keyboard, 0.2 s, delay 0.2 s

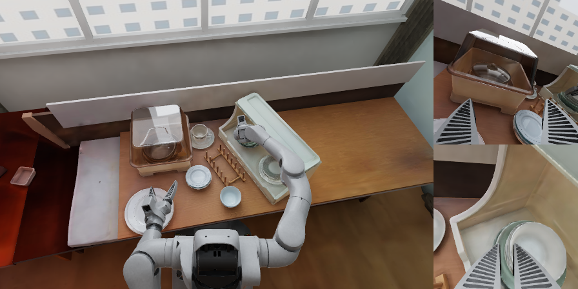R 183 1297 937, 5 81 59, 99 -13 10, 22. L -226 1180 527, 2 34 94, 93 -35 10, 119. Camera 1414, 2 84 55, 100 -3 0

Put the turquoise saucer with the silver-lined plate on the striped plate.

R> a17 r17 s16 L> d8 f11 w3 k2 q3 l8 x30
